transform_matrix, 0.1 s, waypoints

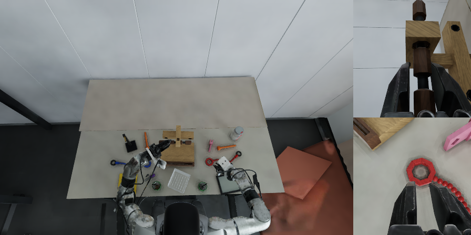R 302 -198 56, 50 51 -70, 71 -70 -1, 14. L 358 57 263, 59 -81 -2, -3 1 -100, 18. Camera 78 22 1104, 44 1 -90, 3 -100 1
right matrix: 0.497 0.711 0.497 0.302 0.497 -0.703 0.508 -0.198 0.711 -0.006 -0.703 0.056; gripper: 0.014
left matrix: -0.806 -0.025 0.591 0.358 -0.591 0.006 -0.807 0.057 0.017 -1.000 -0.020 0.263; gripper: 0.018

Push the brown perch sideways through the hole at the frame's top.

right matrix: 0.497 0.708 0.501 0.302 0.495 -0.706 0.506 -0.198 0.712 -0.004 -0.702 0.056; gripper: 0.015
left matrix: -0.811 -0.024 0.584 0.357 -0.585 0.004 -0.811 0.046 0.017 -1.000 -0.017 0.264; gripper: 0.005
